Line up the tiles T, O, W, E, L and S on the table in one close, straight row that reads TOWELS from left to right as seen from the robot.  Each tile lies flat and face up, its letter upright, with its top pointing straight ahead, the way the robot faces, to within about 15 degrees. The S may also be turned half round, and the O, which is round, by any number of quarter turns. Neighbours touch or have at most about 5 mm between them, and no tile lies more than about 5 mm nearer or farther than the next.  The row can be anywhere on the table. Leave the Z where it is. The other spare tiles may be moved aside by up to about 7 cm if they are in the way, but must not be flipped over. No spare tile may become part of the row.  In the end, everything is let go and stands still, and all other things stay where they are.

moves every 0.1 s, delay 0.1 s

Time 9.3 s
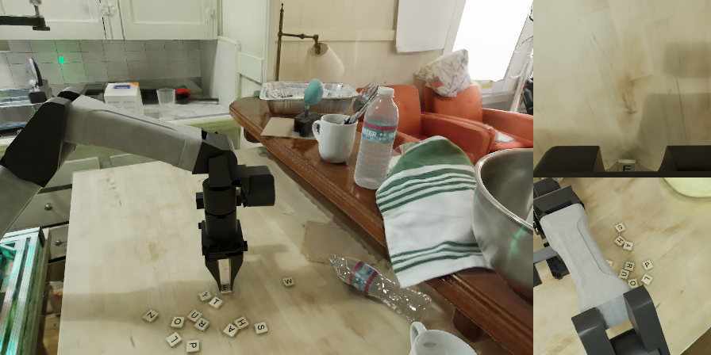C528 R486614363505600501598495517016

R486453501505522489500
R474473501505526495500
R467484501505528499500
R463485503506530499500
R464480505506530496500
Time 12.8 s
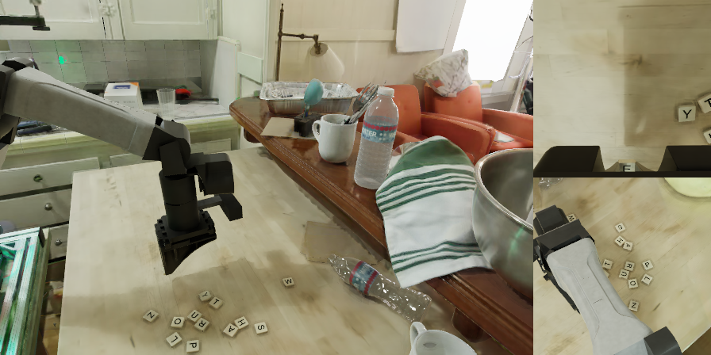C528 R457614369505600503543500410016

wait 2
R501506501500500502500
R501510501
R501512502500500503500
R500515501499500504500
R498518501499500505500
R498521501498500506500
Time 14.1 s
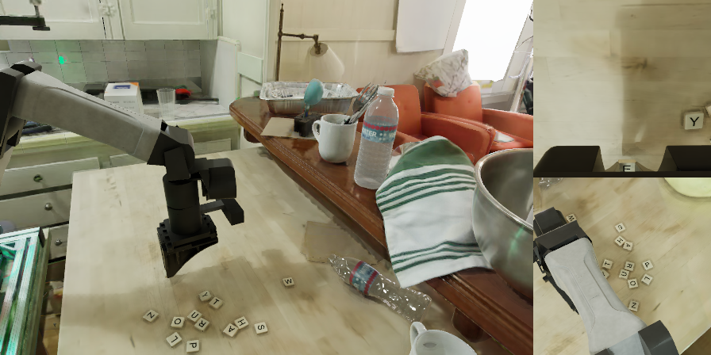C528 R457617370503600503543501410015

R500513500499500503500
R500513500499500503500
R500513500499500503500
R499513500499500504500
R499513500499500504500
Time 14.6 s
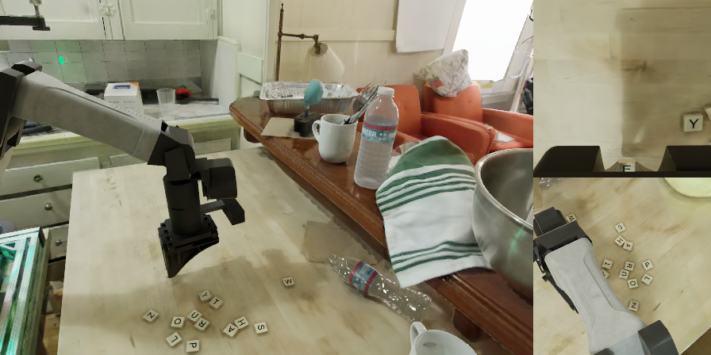C528 R458617370504600503543501410015

R498513500499500504500
R498513500499500504500
R499511500499500503500
R500506500
R501502500
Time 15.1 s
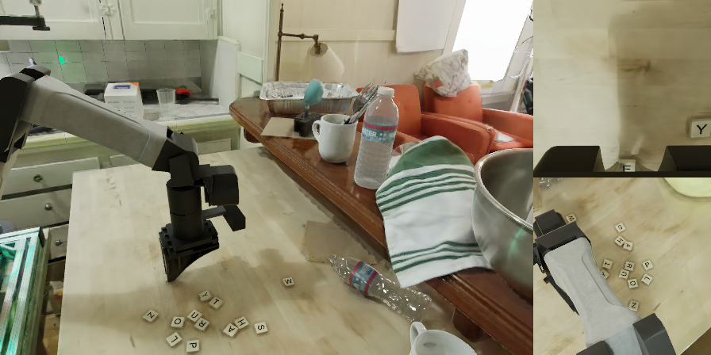C528 R457620370500600502544502410015

hold
hold
R501500500500500500514
R501500500500500500514
R501500500500500500510
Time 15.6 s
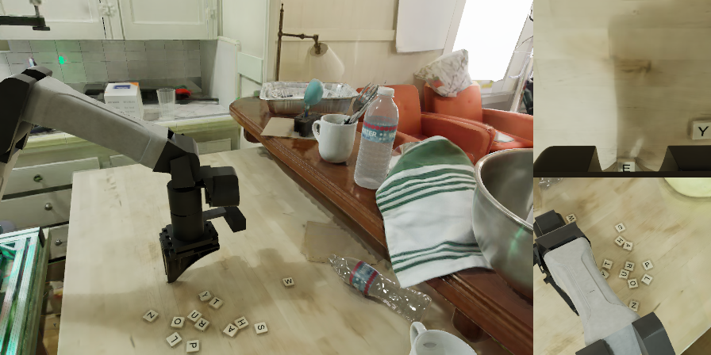C528 R457621370500600502544502410032

hold
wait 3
R505480501502500493500
R510460502503500486500
R512452503504501483500
R514447504505502482500
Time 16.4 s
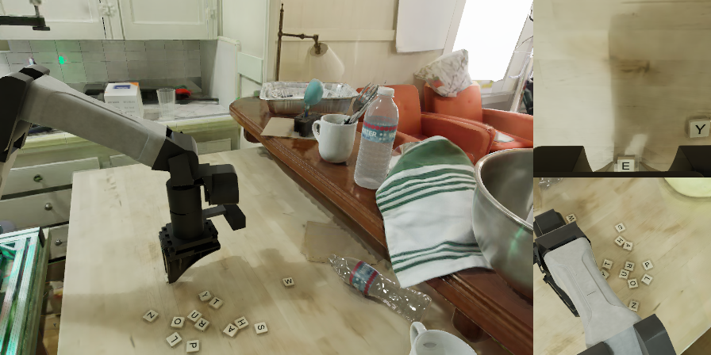C528 R459616371506600503544501410028

R524462505504503485500
R533478507504504488500
R540489507504504490500
R543498507504504493500
R541503506503503495500
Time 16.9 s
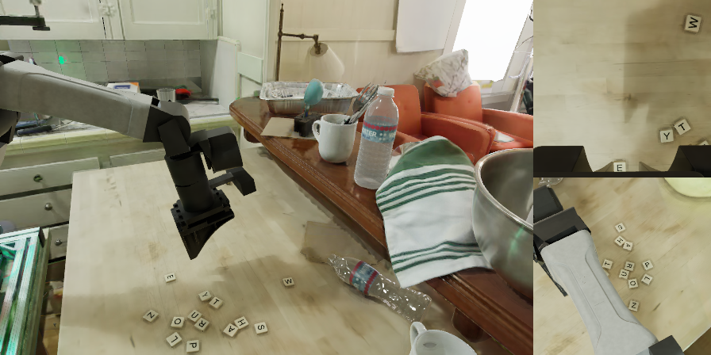C528 R472607374522597508541498409028

R542502503503504494500
R544499501503504492500
R547497500504504491500
R535497499503503493500
R534499498503503493500
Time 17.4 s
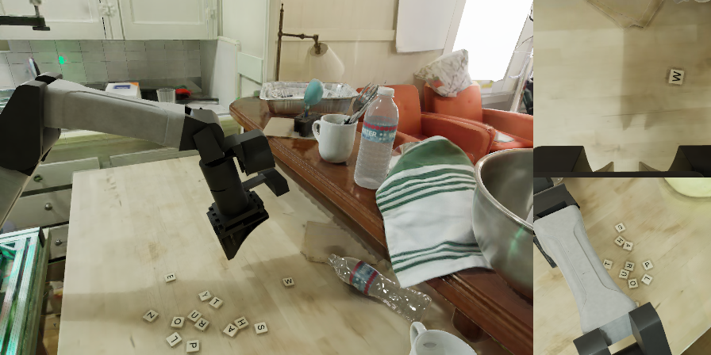C528 R489610377531595510538498408028

R537499497503503492500
R544499497504503491500
R543500494504504491500
R539501492503504492500
R533500492503503493500
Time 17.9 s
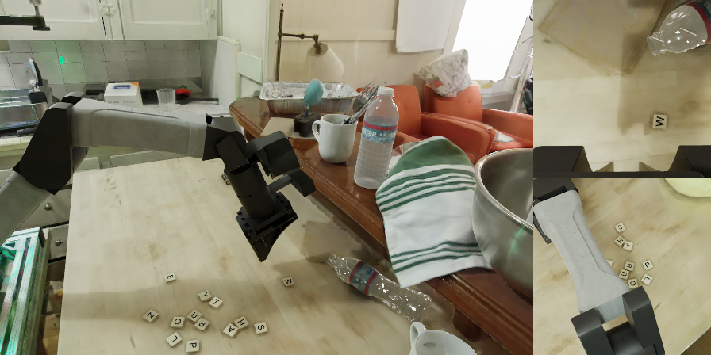C528 R505611377541590513535497406028

R527500491503503494500
R522499490502503495500
R518499490502504496500
R513498491502503497500
R509499490502503498500
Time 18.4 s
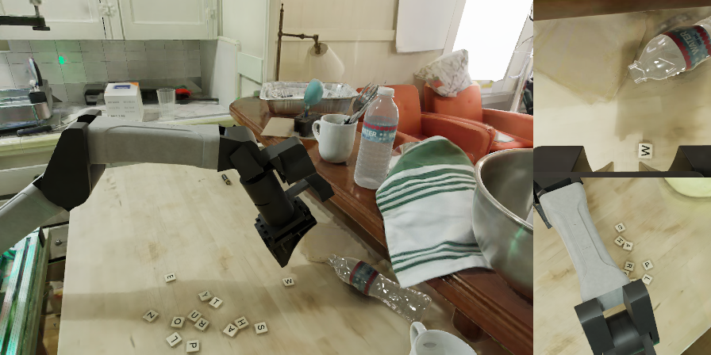C528 R513612375546588513532497405028

R507499489501504498500
R507499488501504498500
R506501487501505499500
R505502487501505500500
R506503488502505500500
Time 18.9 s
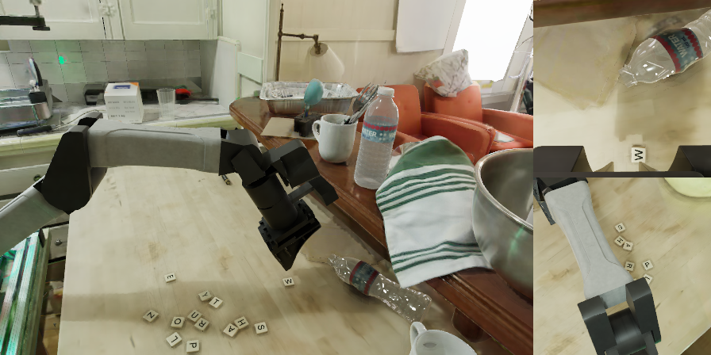C528 R514612373548587513529498404028

R506502490502505499500
R504500492501504499500
R503499494501503499500
R501499494
R501499494
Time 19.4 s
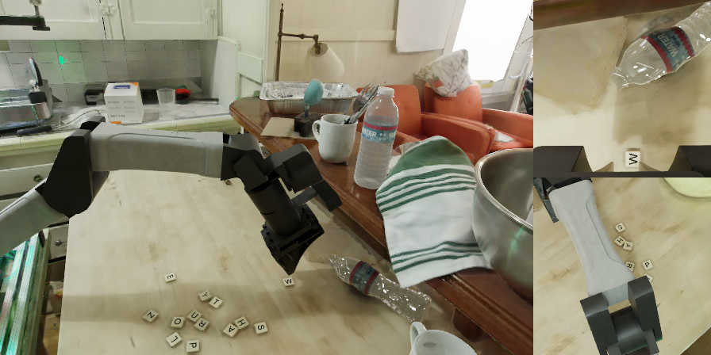C528 R515613372549587513526499404028

R501500494
R501499494
R500500496
R500500498
hold
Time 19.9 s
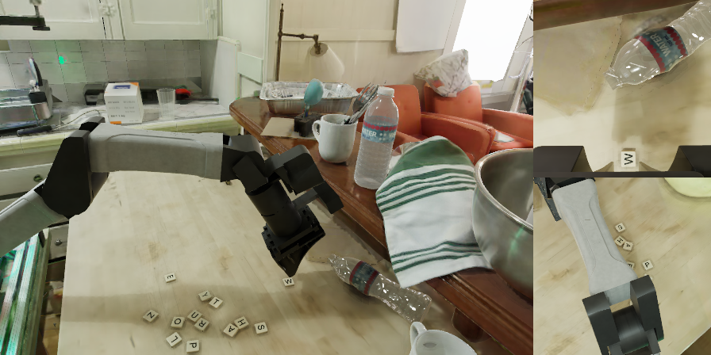C528 R516613370549586512525500403028

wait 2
R500506499
R500510499499500501500
R499514498
R498517497499500504500
R497519497499500504500
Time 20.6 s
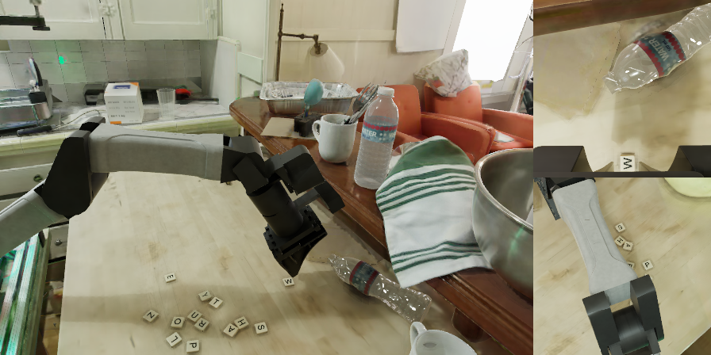C528 R517614370550586512525499403028

R498520497499500504500
R498514497499500503500
R499512497
R499512497499499503500
R498512497
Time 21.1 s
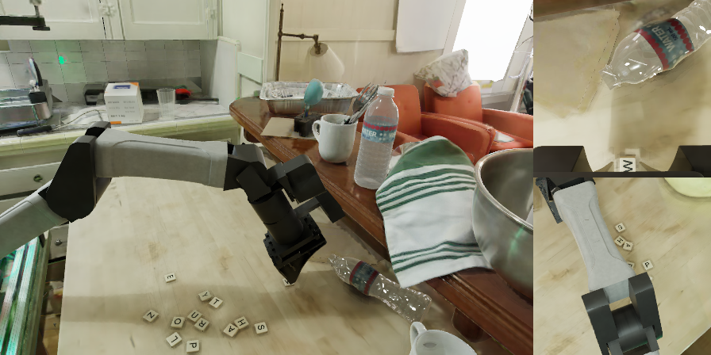C528 R517618370548587512525500403028

R499510498
R500504498
R500502499
R500501499
R500502499
R500501499
R501501499
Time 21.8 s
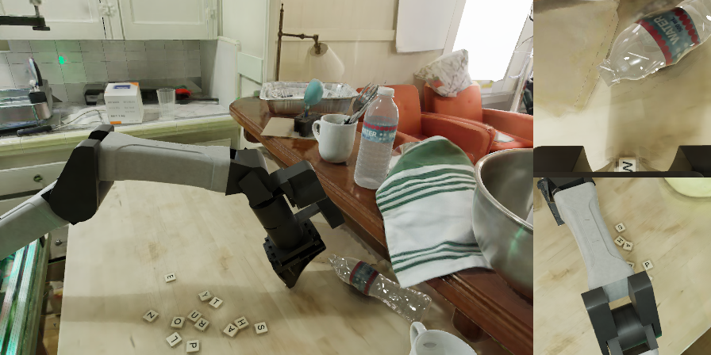C528 R516620370546588512524500403028

hold
hold
hold
hold
hold
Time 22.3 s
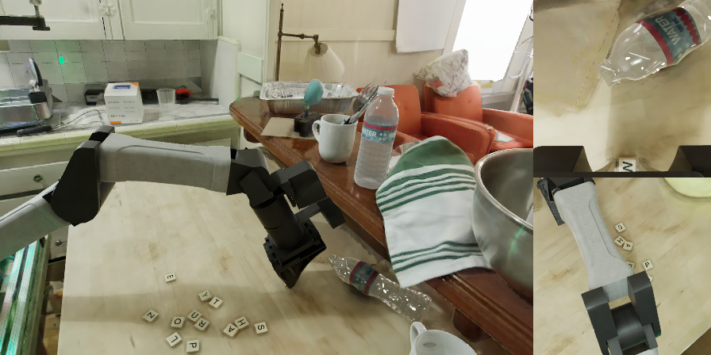C528 R516620370546588512525500403028

R500501499500501500481
R500501499500501500481
R500501498500501500493
R500501498499501500495
R500501498499501500495
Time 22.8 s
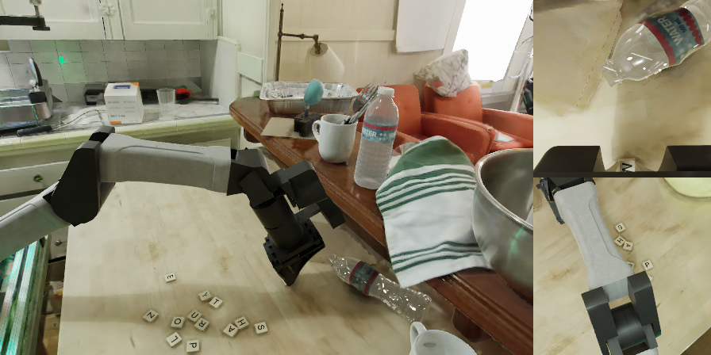C528 R516620370546588513526501403015

R500501498499501500495
R503479499500501495504
R506457499501501490500
R505436500503504487500
R499416503505506486500
R498422505505505487500
R489433508507510491500
R480451510509516497500
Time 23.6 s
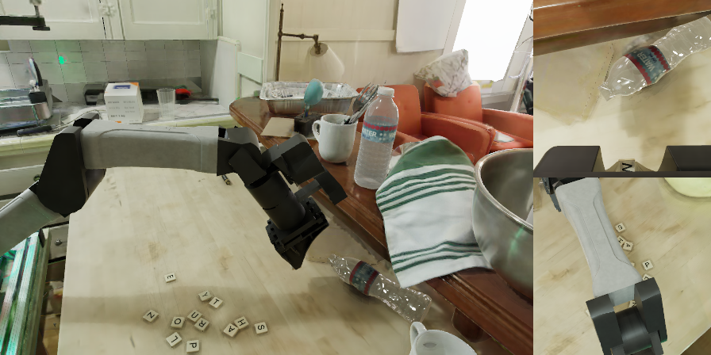C528 R519603369557581512520500402015

R467468510509521503500
R458477510507523506500
R451478509504523506500
R450475510502521504500
R457473509502517502500
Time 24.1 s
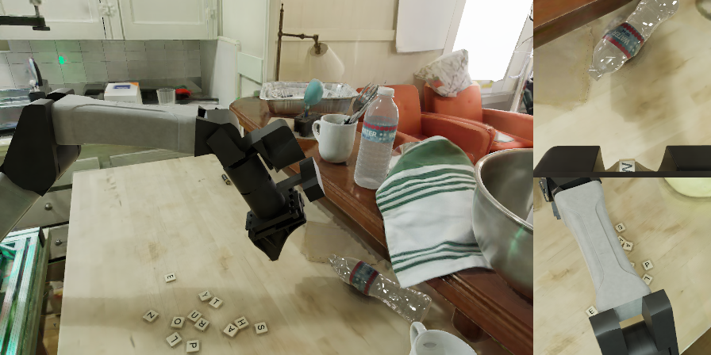C528 R504602368549587500493504400015

R458473505500516500500
R455477502499515500500
R451479502498515501500
R451479503498515500500
R450479501497515499500
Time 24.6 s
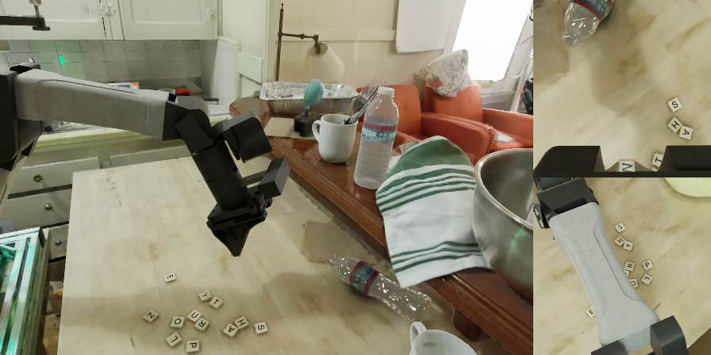C528 R488600367543590488474499403015

R449481499497515499500
R462482500498511498500
R463485500498511497500
R459489499498512497500
R453491499498513497500
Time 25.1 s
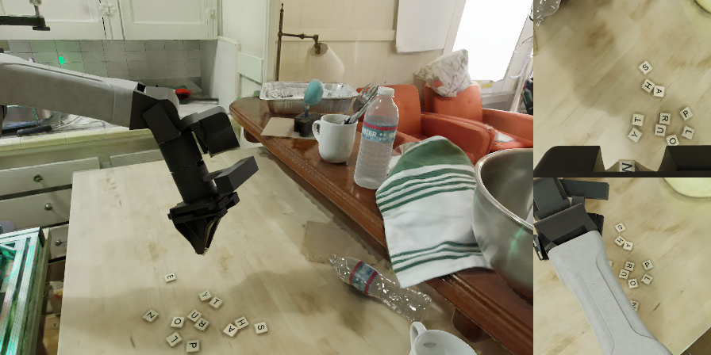C528 R472599365537590476460492409015

R454494500497515497500
R454499499497516497500
R463501500498514497500
R467504502499515497500
R470506505500517495500
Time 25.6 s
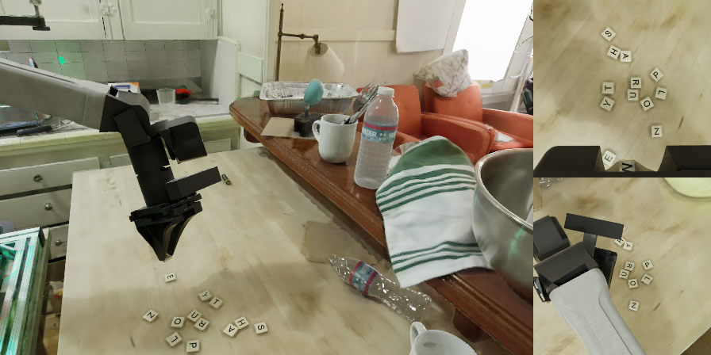C528 R458603364531588465445486418015

R476508512502520494500
R484509518505521493500
R494508521507522491500
R496511520507521492500
R496511516505517494500
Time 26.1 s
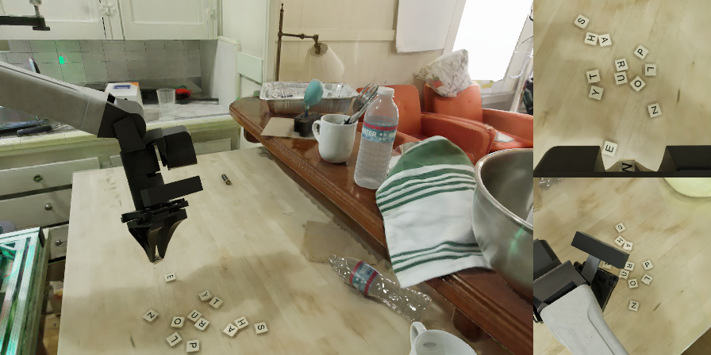C528 R454607369528587460426493433015

R496512514505516495500
R497510512505514495500
R497509511504513496500
R496508511504511497500
R496507511504510497500
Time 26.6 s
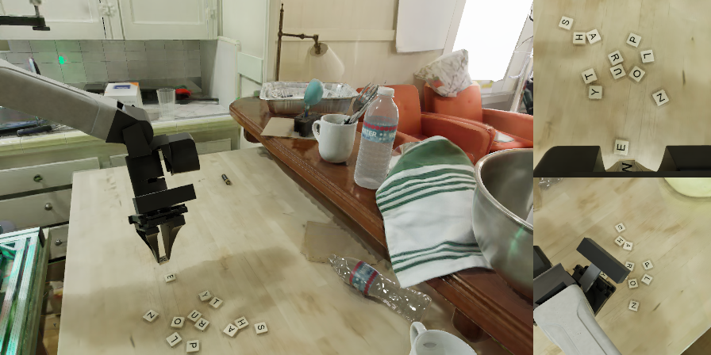C528 R455611372526588459415500447015

R497506510504510496500
R498507510504511496500
R496506509503508497500
R495504507502505499500
R494501506
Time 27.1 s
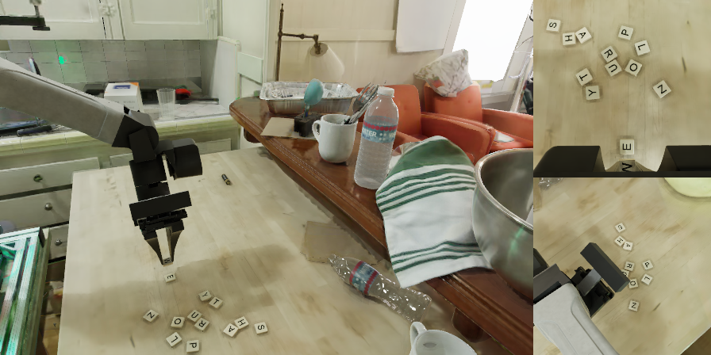C528 R456613373524588459410504456015

R494501505
R494500505
R494500505
R494500504
R495499503
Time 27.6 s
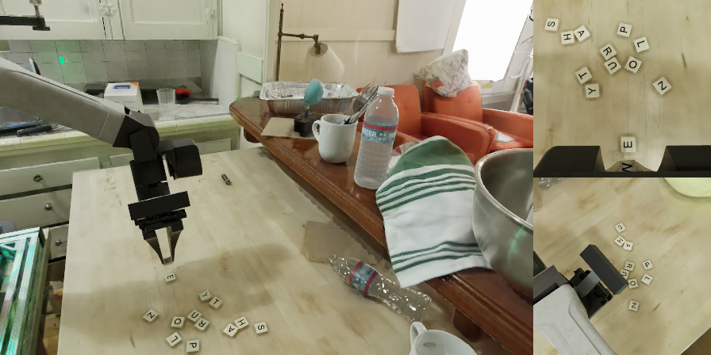C528 R456613374524588459410505457015

R496498501
R497498501
R498497501
R499496501
R500496501
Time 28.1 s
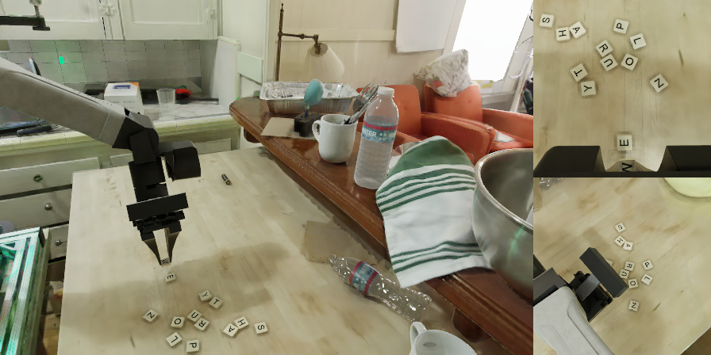C528 R454614374523588458410504457015

R501496502
R501497501
R500498501
hold
hold
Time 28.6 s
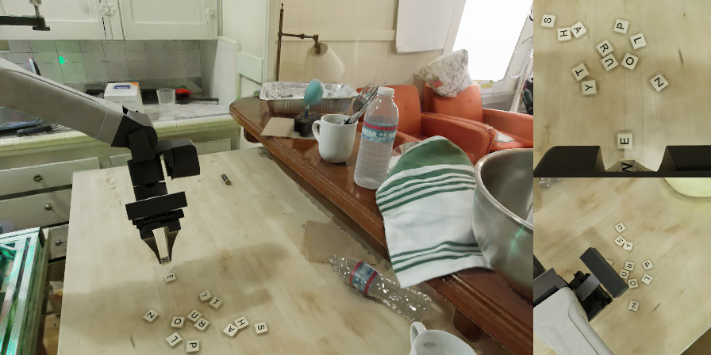C528 R455613374524588459410505457015

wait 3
R501506500499500501500
R501511500499500502500
R501512500
R500516499498500503500
R500519499498500504500
R499521499497500505500
R499522499497500506500
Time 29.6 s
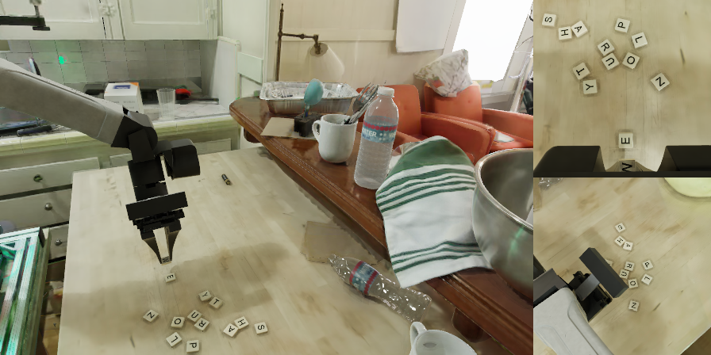C528 R455614375523588459410504457015

R499521499497500505500
R500517498498500504500
R501513499498500503500
R502512498
R503512497
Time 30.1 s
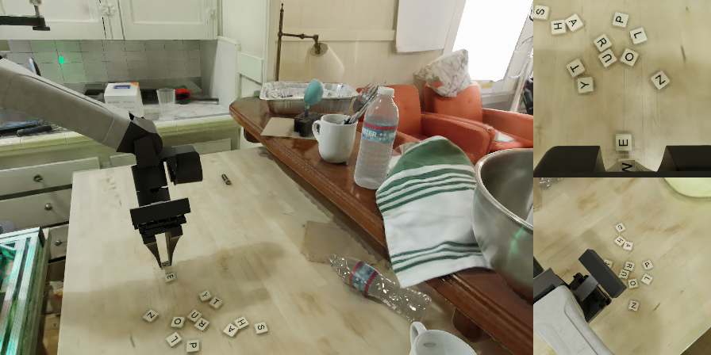C528 R454617375521588458410501457015

R504512496499500502500
R505511496
R504511497
R502511497
R502511497
R502511497
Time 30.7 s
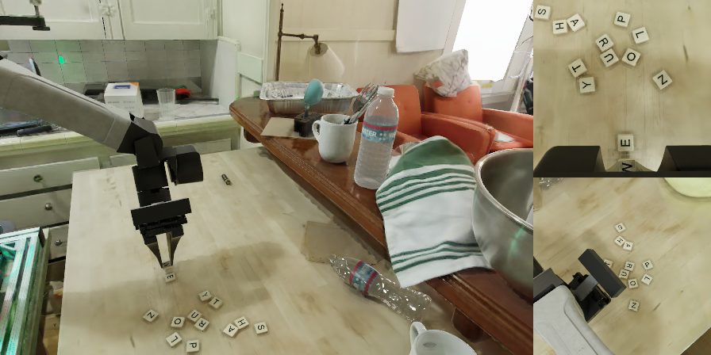C528 R455617375522588458410502457015

R502509497
R502505498
R502501499
hold
hold
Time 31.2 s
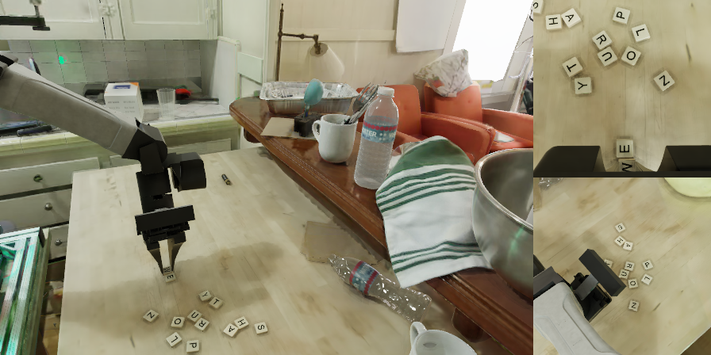C528 R455620374520588457410499457015

hold
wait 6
R501499500500500499514
R501499500500500499514
R502499501500501498511
R506500503502502496500
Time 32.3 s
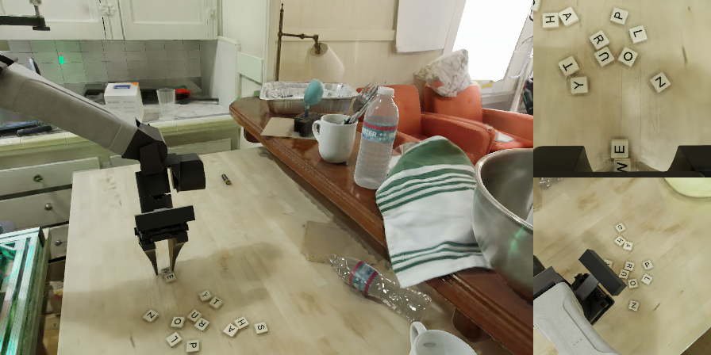C528 R454620373518588457411496455027

R506500503502502496500
R506500503502502497500
R510480505504502490500
R514461506507502483500
R513455506508500484500
R507456503507499487500
R507474500507496498500
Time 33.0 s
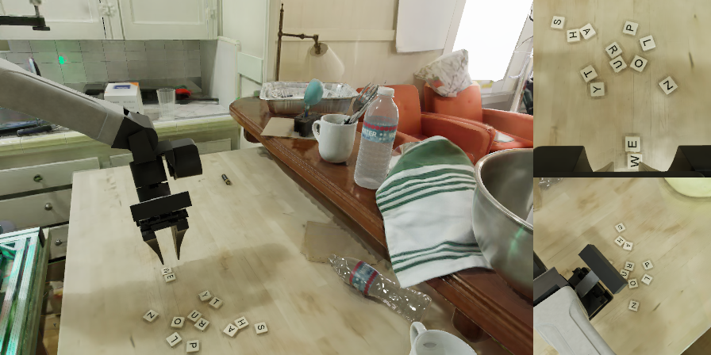C528 R458611375530587462411511456027

R508488499507493506500
R512495496511492512500
R514504495514491516500
R514509489517490518500
R516508486520490517500
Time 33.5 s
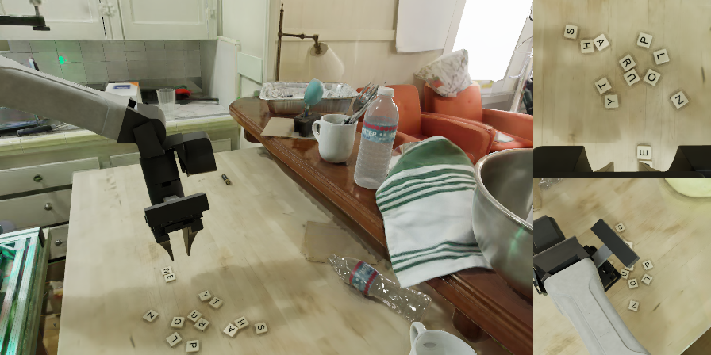C528 R465609370519595474412505453027

R513505480520488513500
R511503475519487510500
R504500482514488507500
R501500480510488504500
R498500475507488503500
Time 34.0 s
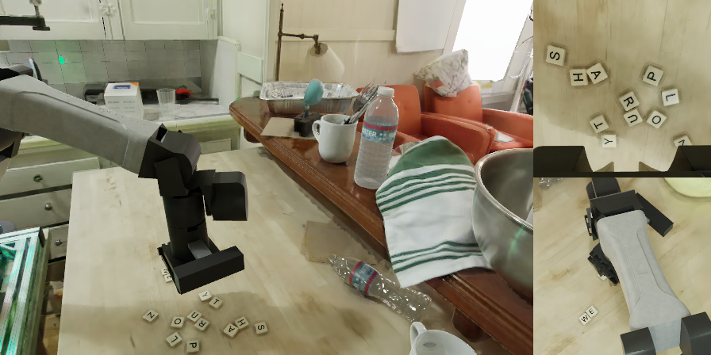C528 R470612357507600494415503447027

R497500472505488502500
R496501469503489502500
R495501475502490501500
R495500482501491501500
R495500486501492501500
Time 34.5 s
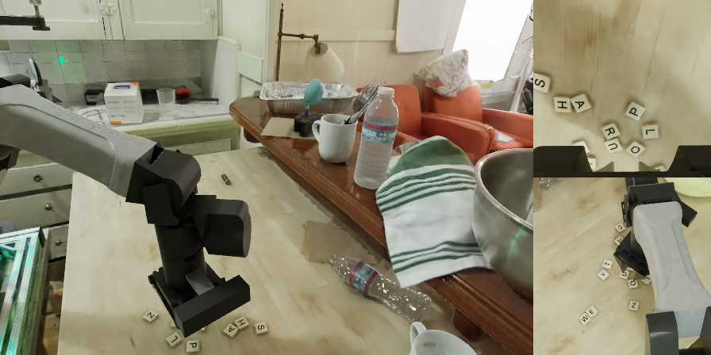C528 R469613344506600498420504439027

R496500488500493501500
R497500491500495501500
R498500493500495500500
R498500494500496500500
R498500493500496500500
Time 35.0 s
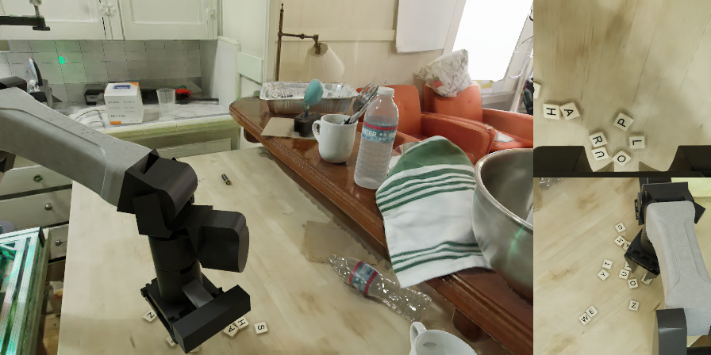C528 R468613340506600498424503435027

R498500492500496500500
R498501493500496500500
R499501496500497500500
hold
hold
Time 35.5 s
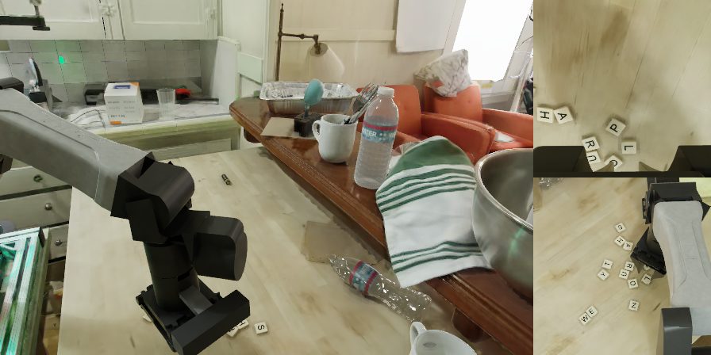C528 R468613337506600498426503433027

hold
R500506500501499502500
R500511499501499503500
R500513499501499503500
R500510499
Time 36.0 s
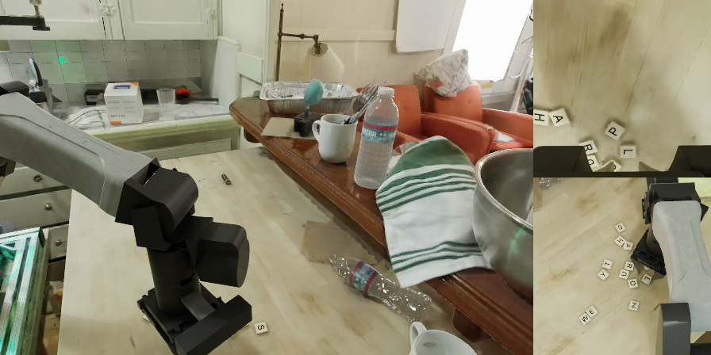C528 R467617337503600499427501432027

R501507499501499501500
R499507499
R498507500501500502500
R498507500501500502500
R497507501501500503500
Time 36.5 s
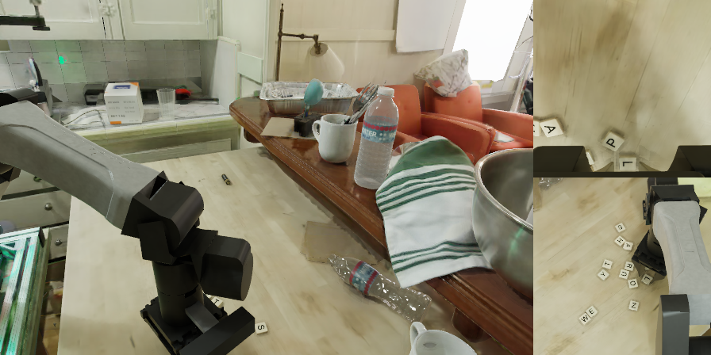C528 R468619337502600500427501431027

R498506501
R498503501
hold
hold
R499501501500500501482
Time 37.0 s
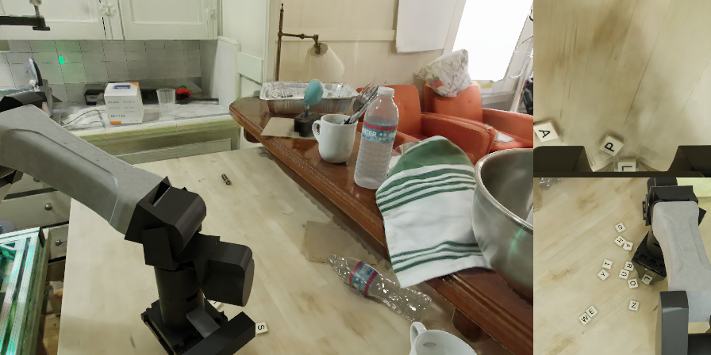C528 R467621337501600500427500431027

R499500501500500501482
R499501500500500501492
R499501500500500501495
R499501500500500501495
R499501500500500501495
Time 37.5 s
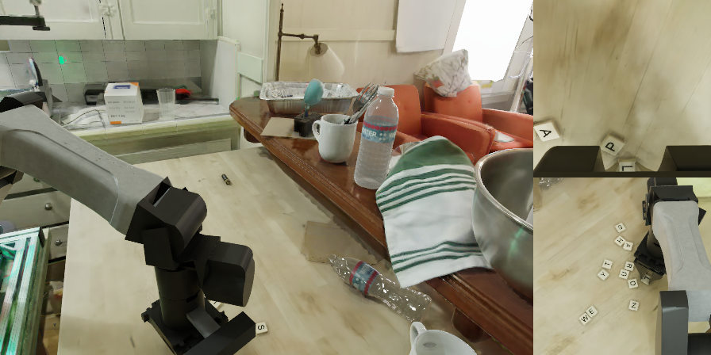C528 R468621337500600501427501431015

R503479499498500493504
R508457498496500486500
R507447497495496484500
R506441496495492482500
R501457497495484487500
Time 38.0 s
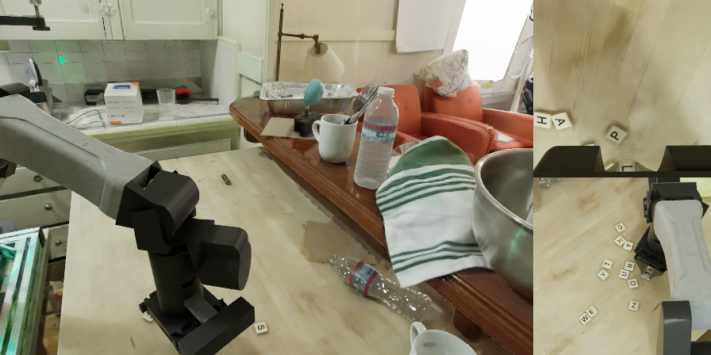C528 R469611336510599498429506429010

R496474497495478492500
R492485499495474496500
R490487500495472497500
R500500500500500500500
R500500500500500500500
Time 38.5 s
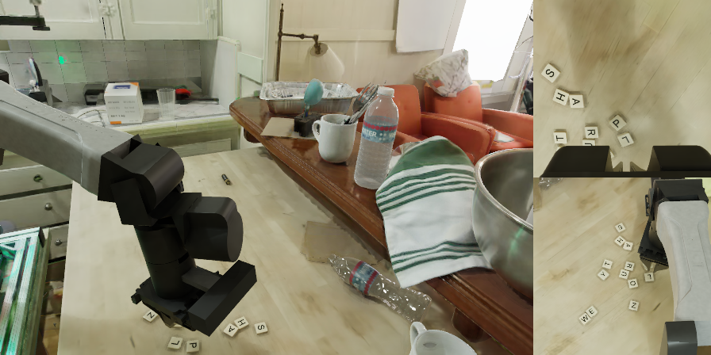C528 R468608334514599498448505415008

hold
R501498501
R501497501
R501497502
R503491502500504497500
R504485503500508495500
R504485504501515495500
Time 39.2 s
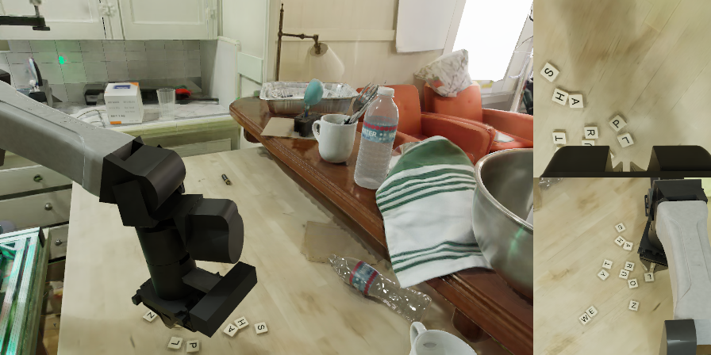C528 R468609335513599498445505417008

R503486505502522495500
R500487504503526496520
R497488502503528497520
R492491500503530498508
R488494499503530499500
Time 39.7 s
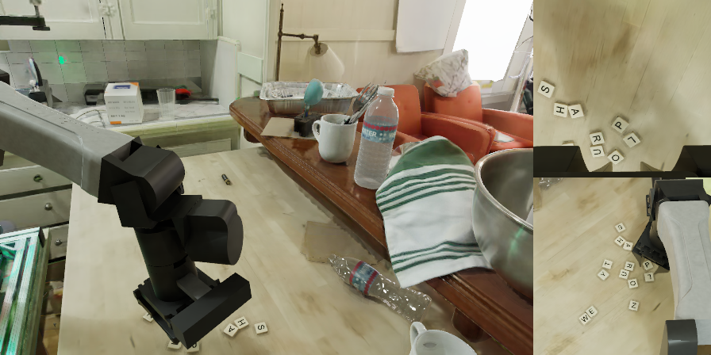C528 R469608336512599498425508434027

R488496498503530500500
R490496497503530500500
R492496495502531499500
R493496495502531499500
R497495494501530498500
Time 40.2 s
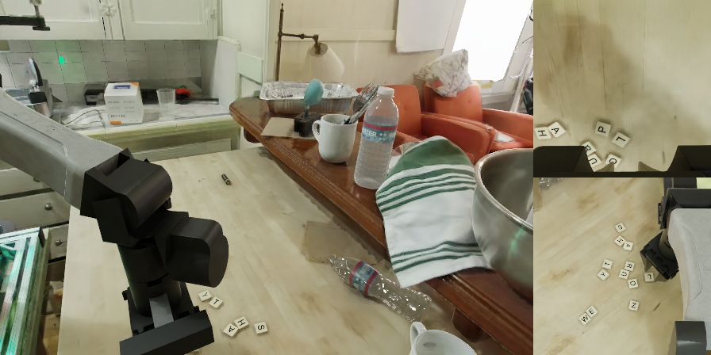C528 R465611335507600499407506465027

R501495493501530497500
R501493495500522497500
R501493495500520497500
R502494496500520497500
R502494495500520497500
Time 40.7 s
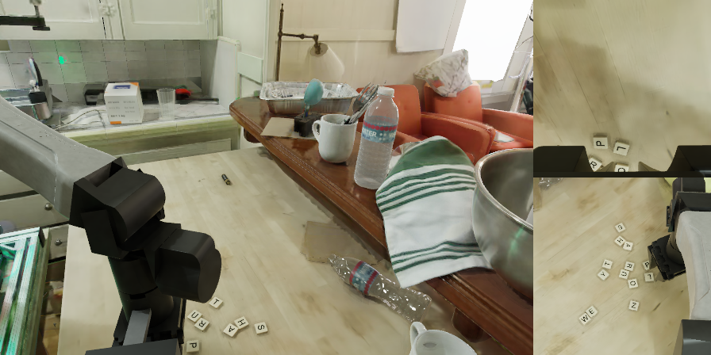C528 R467612333507600499401506491027

R503495495500521498500
R503497495500521498500
R502497496500517498500
R500497497499511498500
R498497498499507499500
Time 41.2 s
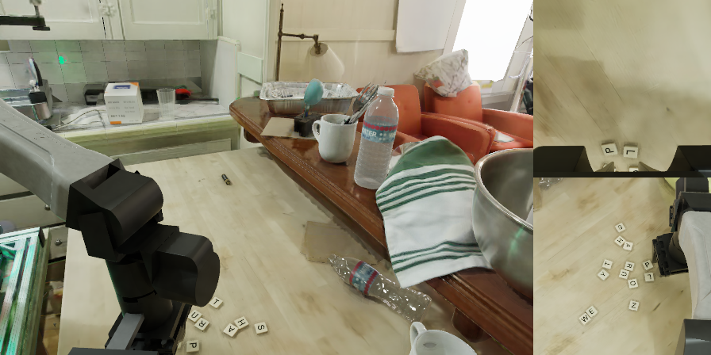C528 R469612332507600498401507510027

R496497498499505499500
R496497498499504499500
R495497498499503499500
R496496498
R498494499
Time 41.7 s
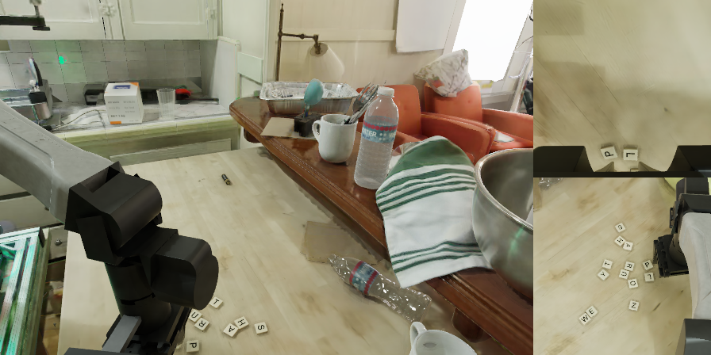C528 R468613331506600498401506514027

R500493499
R501495500
hold
hold
hold
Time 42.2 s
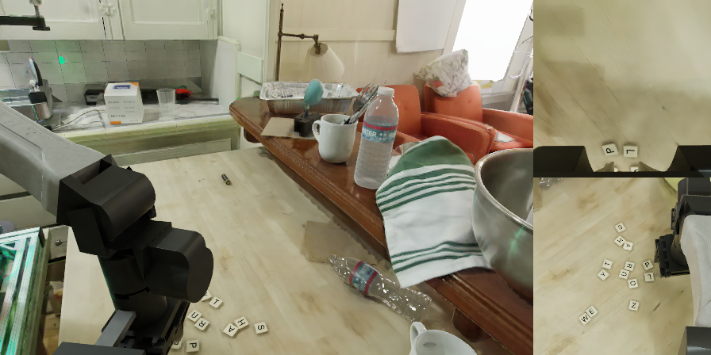C528 R469611331508600497401509515027

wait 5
R499509499501499502500
R499515499502499504500
R498516499502499504500
R498520498502499505500
R498522498503499505500
R497523498503499506500
R497522499503499506500
